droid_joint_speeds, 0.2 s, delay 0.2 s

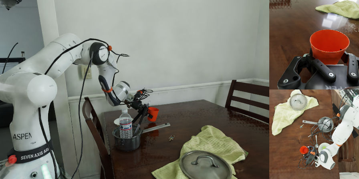R joints 17 56 3 -83 -74 117 -48, 726 55 52, 37 -77 -53, -89 -45 4, 71. Camera -107 -636 478, 68 70 -21, 71 -70 -5

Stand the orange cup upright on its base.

[0.03, 0.09, -0.04, 0.07, -0.02, -0.04, 0.03, 0.66]
